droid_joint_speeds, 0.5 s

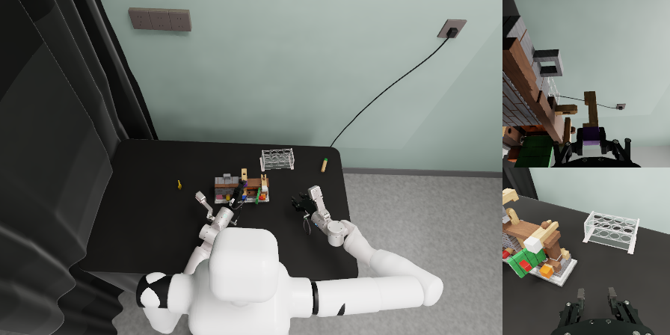R joints 78 83 -114 -118 73 -7 -10, 453 -229 141, 78 46 -42, 50 -86 0, 33. L joints 8 7 26 -111 -90 -2 9, 477 12 195, 91 -42 1, -1 0 100, 22. Camera -137 -11 1309, 53 0 -85, 3 -100 3

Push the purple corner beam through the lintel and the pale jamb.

[0.00, 0.00, 0.00, 0.00, 0.00, 0.00, 0.00, 0.54, -0.03, 0.07, 0.06, 0.06, -0.06, -0.07, -0.06, 1.00]
